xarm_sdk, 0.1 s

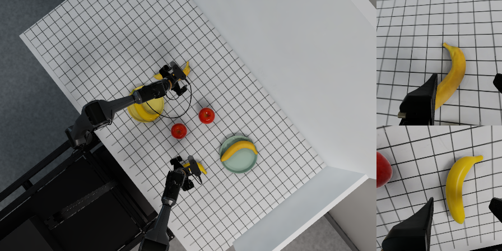R 289 -127 82, 15 -4 -99, -23 -97 0, 100. L 535 238 74, 53 10 -84, 4 -99 -9, 100. Camera 403 -13 1368, 2 3 -100, 79 -62 0
right.set_servo_cartesian([289.4, -126.8, 82.1, 179.9, -9.1, -13.1])
right.set_gripper_position(850)
left.set_servo_cartesian([535.0, 238.2, 74.1, -173.6, -32.1, -1.4])
left.set_gripper_position(850)

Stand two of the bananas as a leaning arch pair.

right.set_servo_cartesian([290.0, -126.5, 79.9, 180.0, -9.3, -13.1])
right.set_gripper_position(821)
left.set_servo_cartesian([534.8, 238.2, 73.7, -173.6, -32.1, -1.3])
left.set_gripper_position(820)
